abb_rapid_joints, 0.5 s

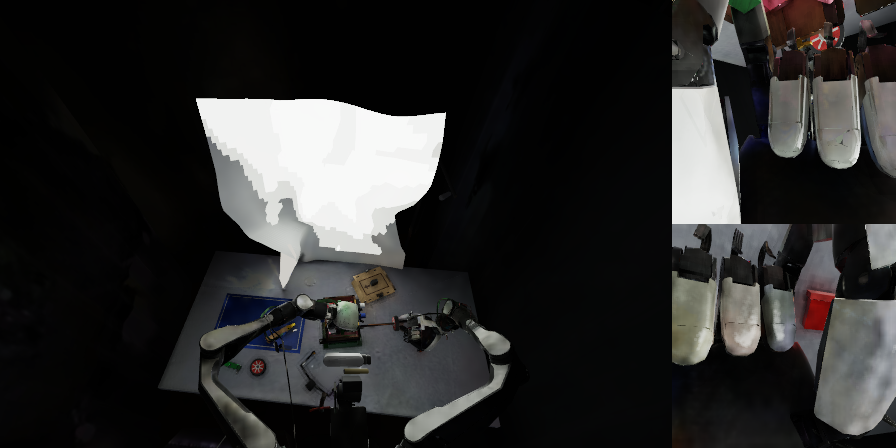R joints -48 -55 86 -127 58 -142, 398 -250 73, 74 52 -43, 50 1 87, 17, tips 44 94 68, 46 50 74, 26 76 6, 41 75 -7, 54 72 -21. L joints 17 -76 72 113 -38 -21, 369 -23 93, -55 -4 -84, 9 -100 -1, 11, tips 45 -89 65, 44 -51 67, 25 -71 7, 30 -78 -18, 50 -69 -22. Camera -42 23 1209, 64 -3 -77, -3 -100 1
T_ROB_R: MoveAbsJ [-48.1,-55.0,85.8,-126.7,57.9,-141.9], vmax, fine, tool0;
T_ROB_R: g_MoveTo 17.4;
T_ROB_R: Set_thumb [43.7,94.0,68.0];
T_ROB_R: Set_index [46.4,49.8,73.7];
T_ROB_R: Set_middle [26.0,75.7,6.5];
T_ROB_R: Set_ring [40.7,74.6,-7.5];
T_ROB_R: Set_little [54.3,72.2,-21.3];
T_ROB_L: MoveAbsJ [17.2,-76.2,71.6,112.5,-38.4,-21.2], vmax, fine, tool0;
T_ROB_L: g_MoveTo 10.9;
T_ROB_L: Set_thumb [45.5,-89.1,65.5];
T_ROB_L: Set_index [44.3,-51.2,67.1];
T_ROB_L: Set_middle [25.4,-71.1,6.6];
T_ROB_L: Set_ring [29.9,-77.8,-17.6];
T_ROB_L: Set_little [50.4,-68.9,-21.7];

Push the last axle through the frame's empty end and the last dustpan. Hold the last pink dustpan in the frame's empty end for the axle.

T_ROB_R: MoveAbsJ [-42.7,-55.6,79.5,-134.3,56.1,-132.9], vmax, fine, tool0;
T_ROB_R: g_MoveTo 0.0;
T_ROB_R: Set_thumb [43.8,94.1,68.0];
T_ROB_L: MoveAbsJ [17.3,-76.2,71.6,112.5,-38.3,-21.2], vmax, fine, tool0;
T_ROB_L: g_MoveTo 0.0;
T_ROB_L: Set_thumb [45.5,-89.2,65.5];
T_ROB_L: Set_index [44.3,-51.1,67.1];
T_ROB_L: Set_ring [30.0,-77.8,-17.6];
